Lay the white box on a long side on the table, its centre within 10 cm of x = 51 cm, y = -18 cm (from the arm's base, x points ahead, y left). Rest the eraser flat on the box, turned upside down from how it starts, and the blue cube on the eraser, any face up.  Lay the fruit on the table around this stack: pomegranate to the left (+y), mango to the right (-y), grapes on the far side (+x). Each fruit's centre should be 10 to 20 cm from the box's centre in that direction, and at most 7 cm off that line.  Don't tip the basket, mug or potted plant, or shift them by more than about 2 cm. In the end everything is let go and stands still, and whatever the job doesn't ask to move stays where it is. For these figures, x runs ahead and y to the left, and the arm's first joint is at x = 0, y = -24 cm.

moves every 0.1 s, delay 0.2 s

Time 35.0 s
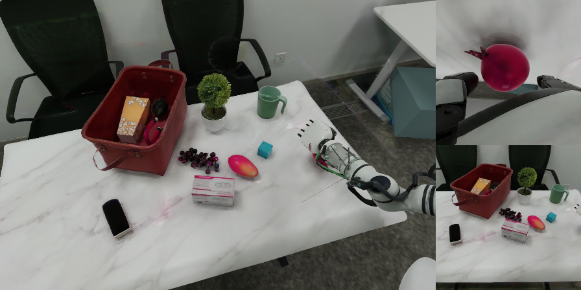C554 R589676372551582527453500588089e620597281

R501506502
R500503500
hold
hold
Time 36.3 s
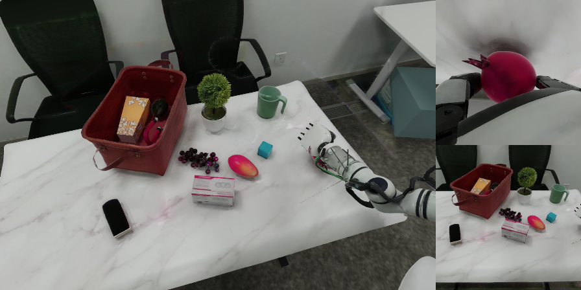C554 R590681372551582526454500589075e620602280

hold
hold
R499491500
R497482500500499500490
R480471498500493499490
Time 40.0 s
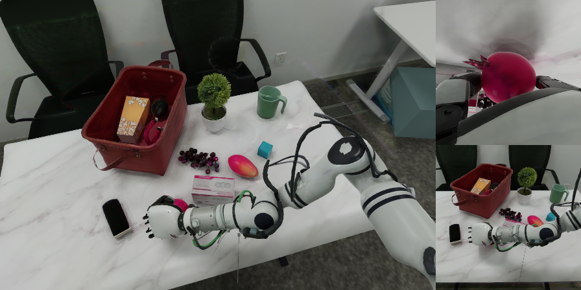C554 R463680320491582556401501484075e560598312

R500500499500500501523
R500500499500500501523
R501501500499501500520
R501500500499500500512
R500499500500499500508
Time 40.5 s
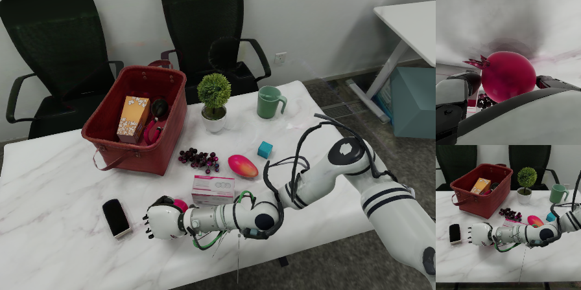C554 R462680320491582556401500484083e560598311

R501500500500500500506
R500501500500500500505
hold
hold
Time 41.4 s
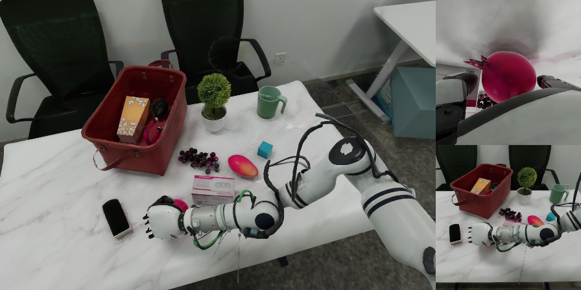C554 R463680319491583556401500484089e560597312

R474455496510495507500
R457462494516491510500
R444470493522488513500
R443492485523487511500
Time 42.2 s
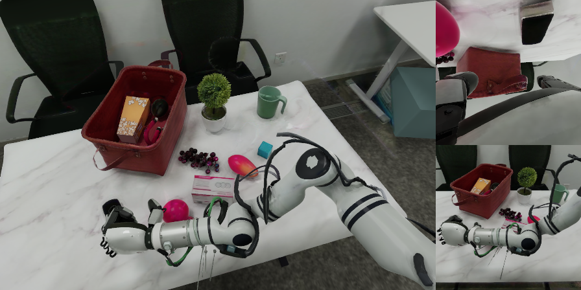C554 R434662312459547578410492458089e543602306

R486531489506497499500
R493514497503500500500
R498505499
hold
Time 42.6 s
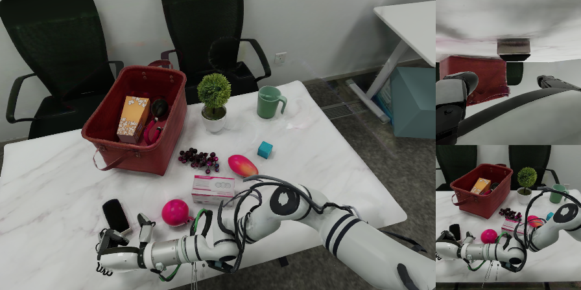C554 R426676306455537581412498452089e533613297

hold
hold
hold
R497510499502499499485
R494520498503498498485
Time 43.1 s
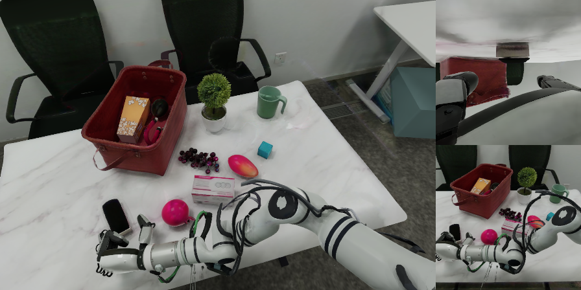C554 R426677306455537581412498452089e532615295

R494524503503499498490
R493522508
R494515509
R496509507
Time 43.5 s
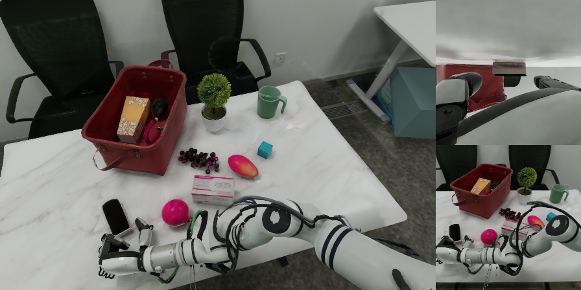C554 R424684307454537581413501451079e530619290

R497504503
hold
hold
hold
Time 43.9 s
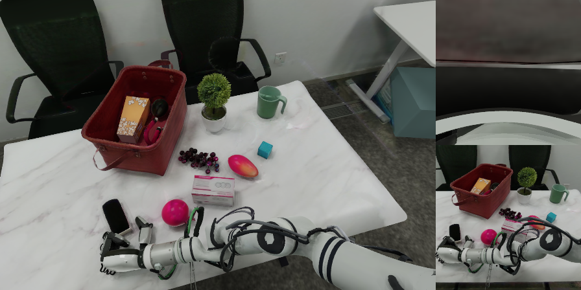C554 R422688309455535582413502451079e527623284

hold
R500500500500500500460
R500500500500500500460
R500500500500500500460
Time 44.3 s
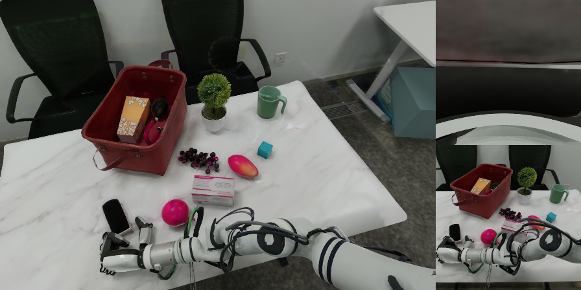C554 R422688309455535582413502451073e527623284

R500500500500500500460
R500500500500500500460
R500500500500500500460
hold
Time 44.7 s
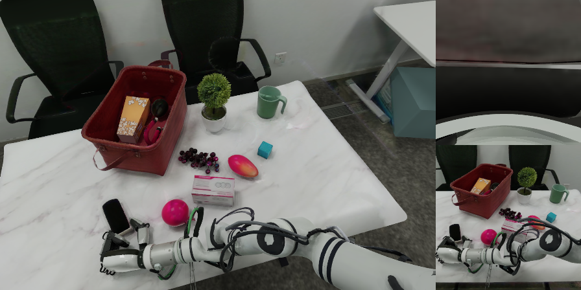C554 R422688309455535582413502451051e527623284

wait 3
R501495500
R501489500499500501490
R508478500489500508490
R515469501481500515490
R520466504478502519490
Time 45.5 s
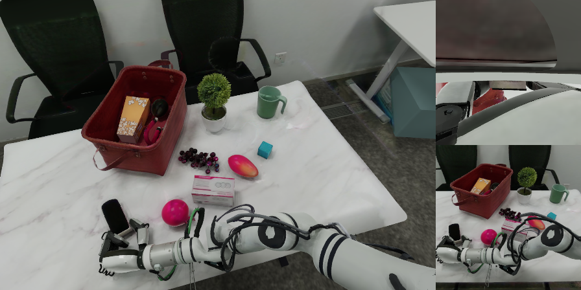C554 R423685308453537580413498451051e529621287

R522467505477502519490
R524470505477502519490
R525471507478503519490
R527474508477504518490
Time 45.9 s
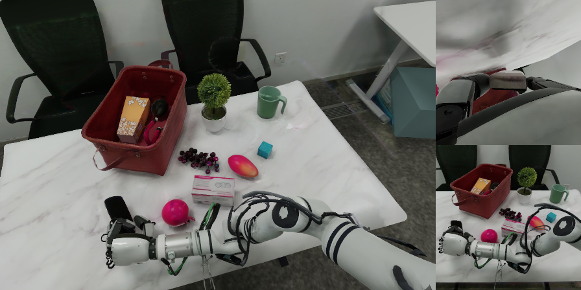C554 R430672308443548567418461458051e537621294

R528475508476504518490
R529476510476504517490
R530477511477504517490
R531479512476504517490
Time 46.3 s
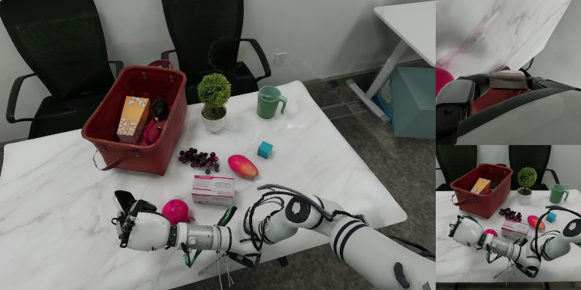C554 R440661310433553552431430481051e544624296

R532481513476503517490
R533483513476503516490
R534485514476504516490
R534487514475504516490
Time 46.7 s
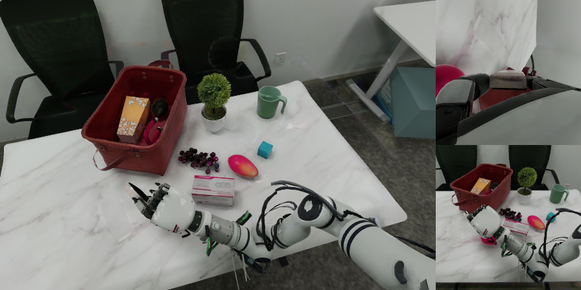C554 R452652314421551535450414512051e552626297

R535489514475503515490
R535491514475502515490
R536492515476503515490
R536495514476503515490
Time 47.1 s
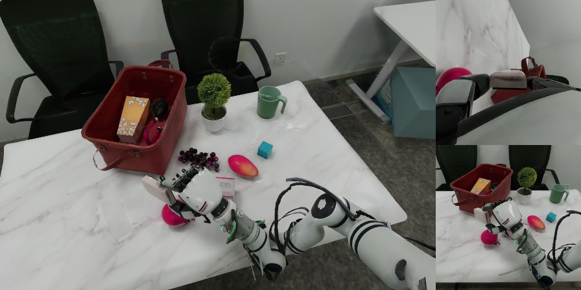C554 R465647319412542520470416545051e560628297

R536496513475502515490
R536499513475501515490
R536500513476501516490
R536505513476502515490
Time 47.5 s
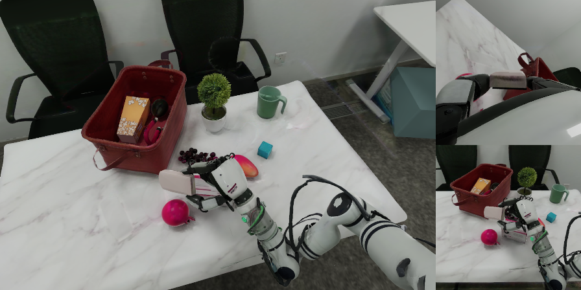C554 R478645324404526508489434574051e569628297

R535507512476501515490
R534511512477500515490
R534515512477500515490
R531523511477500515490
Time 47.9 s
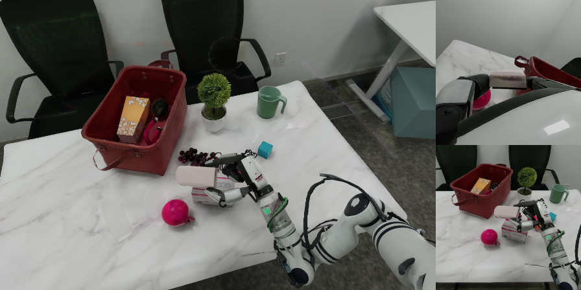C554 R492646329400503503501464593051e577628296

R529529510478500515490
R519536507483500511490
R511539505489501506490
R501534502494500503490
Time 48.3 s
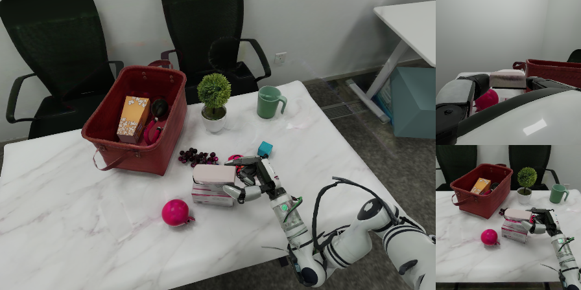C554 R504654334402479505506497600051e583629293

R496529500
R495520500
R496514500
R498507500
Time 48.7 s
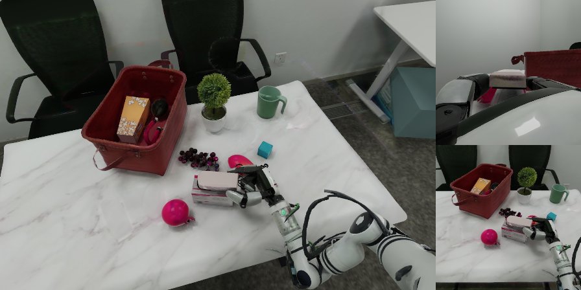C554 R505666335403475507506505600051e580635288

R500503500
hold
hold
hold
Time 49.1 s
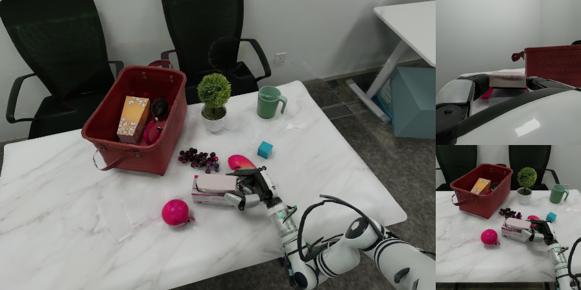C554 R504669334403475507506505600051e578637286

R500500501499500500526
R500500501499500500526
R500499501500500500522
R500499501500500500513
R500500501500500500509
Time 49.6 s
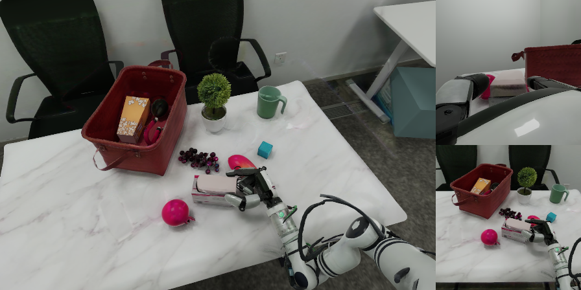C554 R504669335403475507506506600061e578637286

R500500500500500500506
R500500500500500500505
R500500500500500500505
hold
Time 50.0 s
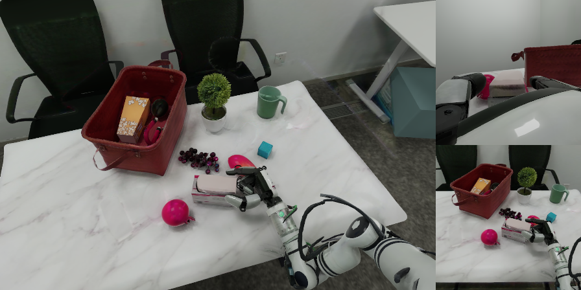C554 R504669335403475507506506600067e579636287

R508492500
R515484500
R525485512498503493500
R529491522496506485500
R533494533494509479500
R533496537492510475500
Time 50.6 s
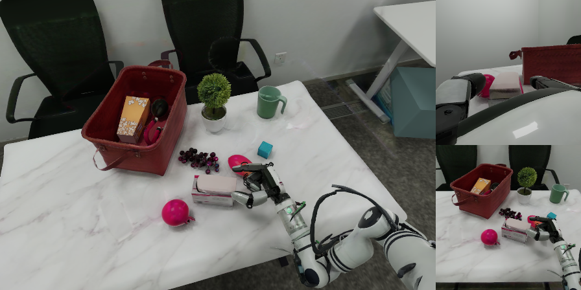C554 R511666337402484510509507599068e585630291

R532496539492510475500
R529495540493509476500
R526498541493509476500
R523498541494510477500
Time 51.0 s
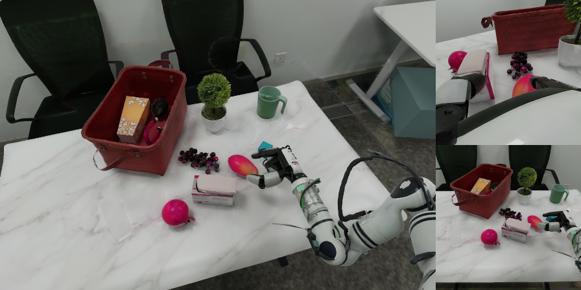C554 R525669352407526524528511595068e595613299

R519500540495509478500
R515503540495508479500
R509504533497506484500
R502504527499504489500
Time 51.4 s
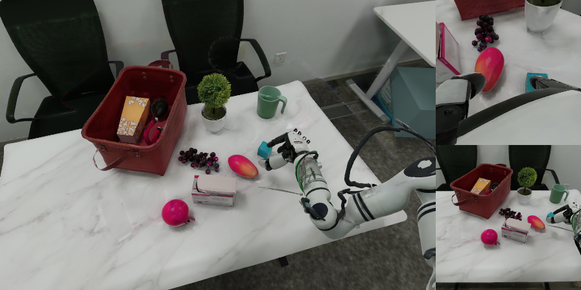C554 R538674367428562531545508589068e595604303

R500504514500502495500
R497499506
hold
hold
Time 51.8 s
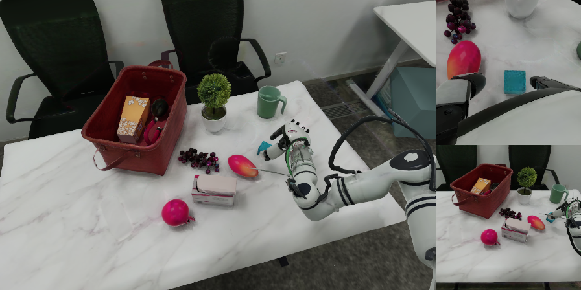C554 R540675375439572533550503586068e589603306

hold
R502508505498501496496
R503516511498503493500
R497519512499502496500
R493523508
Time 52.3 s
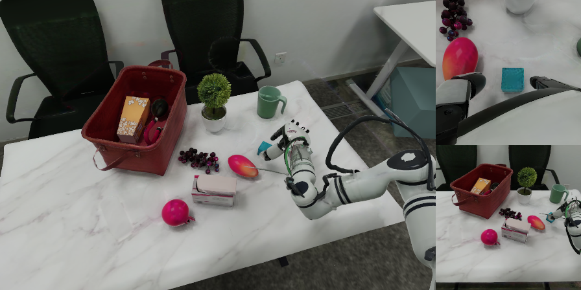C554 R541678377442575533552502586068e588604306

R495521503
R497516501
R498508500
R499504499
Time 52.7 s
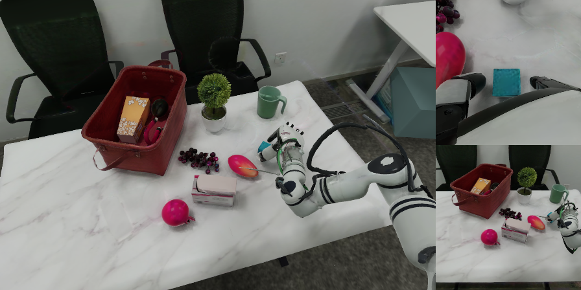C554 R539685380444576533553502585068e582608307

hold
hold
hold
R501500500500500499460
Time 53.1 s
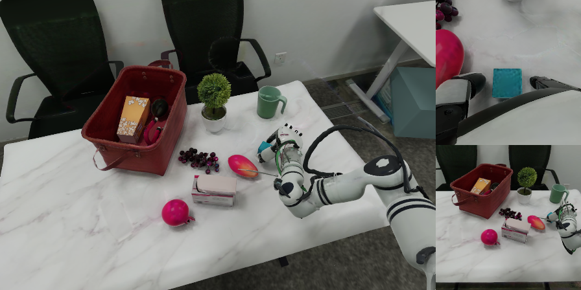C554 R538687380444576533553502585068e581609307

R501500500500500499460
R500500500500500500460
R500500501501500500463
R500500501500500500466
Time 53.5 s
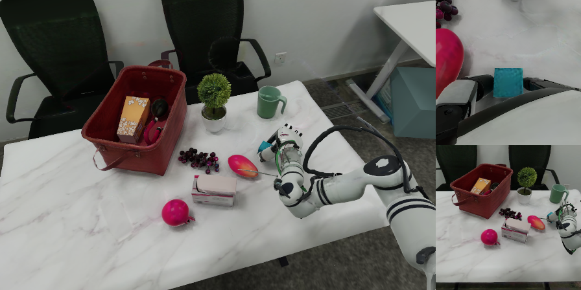C554 R539687380445577533552502585039e581609307

R501500500500500499466
R500499500500500500466
hold
hold
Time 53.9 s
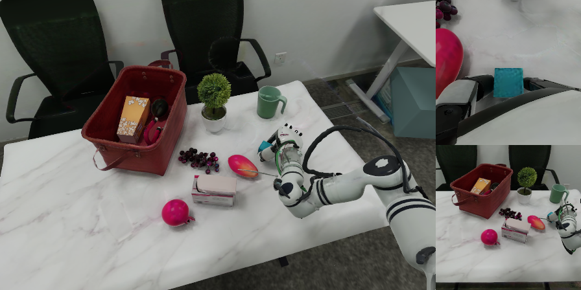C554 R539687380445577533552501585038e580609307

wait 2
R498489499
R497479498
R487463489499498501490
R477453479497497502490
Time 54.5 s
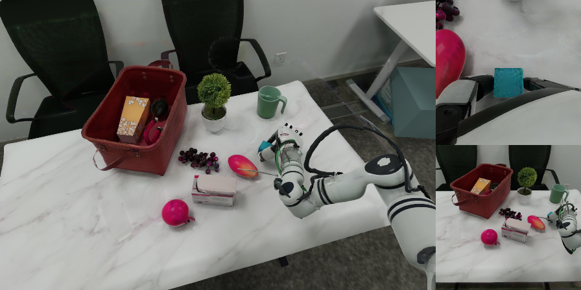C554 R538685379445577532552502585038e581607307

R464451472497495503490
R458455467497493503490
R454464461498492502490
R451469459500491502490
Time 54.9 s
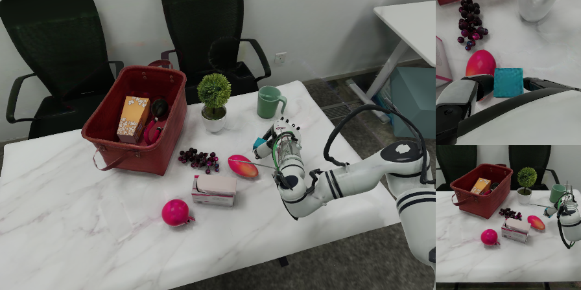C554 R529669370443578526548507587038e582600309

R451479458501491501490
R453486458502491500490
R457494461502491500490e456501502
R461498464503491500490e457501499
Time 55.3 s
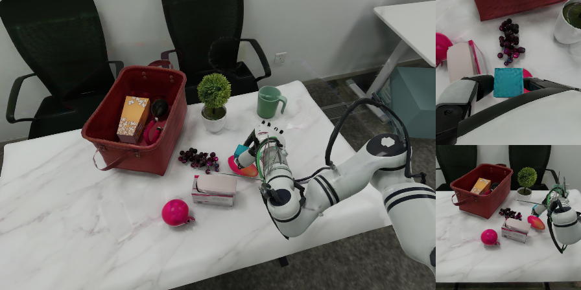C554 R512658354440577519539507592038e572597311

R468500470504492499490
R471502474504493499490
R481507481502496499490
R488509487501497500490
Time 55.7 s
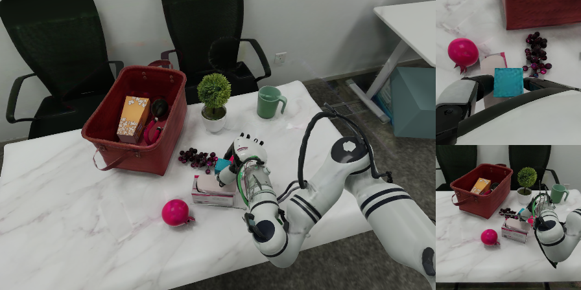C554 R498657341438576516529503596038e558599311

R495510493
R499512496
R501508499
R501504499e496498499
